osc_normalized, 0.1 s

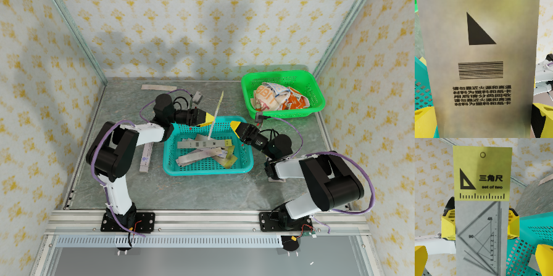R 310 -100 212, 54 82 17, 48 -13 -87, 93. L 334 -17 214, -13 -99 2, -48 8 87, 73. Camera -112 3 855, 50 -1 -87, 0 -100 0

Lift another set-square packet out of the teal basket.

[0.000, 0.000, 0.000, 0.000, 0.000, 0.000, -0.99, 0.000, 0.000, 0.000, 0.000, 0.000, 0.000, -0.45]
